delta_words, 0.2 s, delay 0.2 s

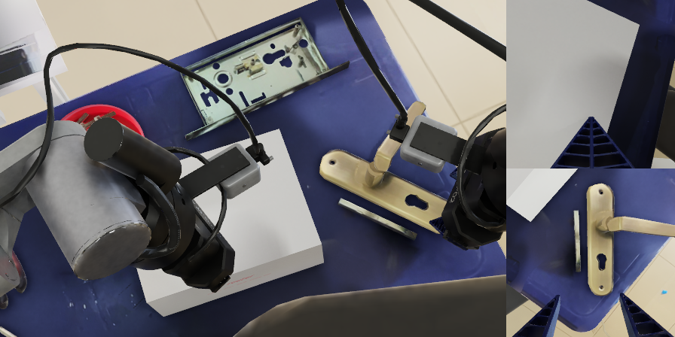R 214 774 196, -26 96 13, 44 0 90, 60. L -34 812 140, 41 91 2, 59 -25 -77, 0. Camera 905, 0 96 28, 100 0 0

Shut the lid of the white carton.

R right 0 open 1 L left 4 up 30 near 2 tipaway 0 open 51
